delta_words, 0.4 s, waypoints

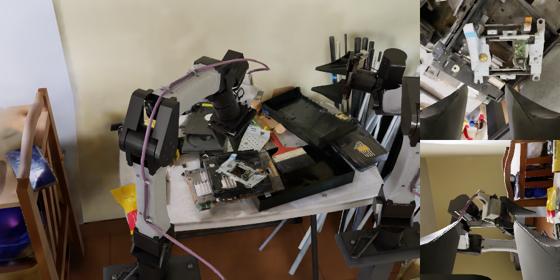R 287 685 1074, -93 -3 36, -3 100 -2, 60. L 49 798 938, 29 93 24, 76 -7 -64, 41. Camera 967, 0 64 77, 100 0 0

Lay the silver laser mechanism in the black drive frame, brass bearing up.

R right 0 tipaway 0 open 1 L right 4 up 11 away 6 tipnear 2 tipleft 1 close 1
